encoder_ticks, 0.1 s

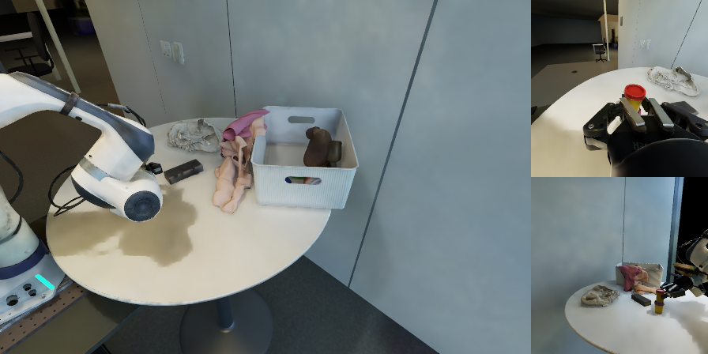R joints -6 -14 -45 -150 49 95 38, 346 -76 94, 36 87 -34, 92 -38 1, 38. Camera 65 -838 612, 60 51 -62, 65 -76 0
1978,1887,1538,347,2611,3126,2476,38

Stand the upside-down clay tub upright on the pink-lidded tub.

1983,1912,1533,346,2620,3128,2454,0
